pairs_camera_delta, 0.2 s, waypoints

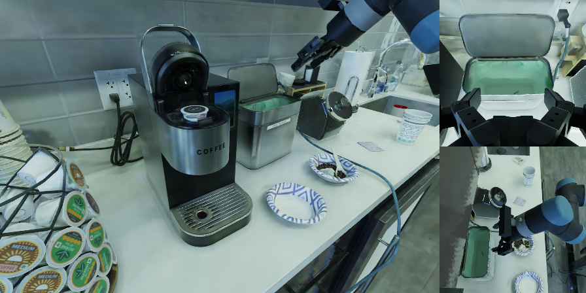R 242 -229 606, -41 38 83, 80 -29 52, 85. Camera 435, 1 -87 -49

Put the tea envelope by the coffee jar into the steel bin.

position x=+65 y=+31 z=+89 rotation rx=+1.0 ry=+4.3 rz=+3.3
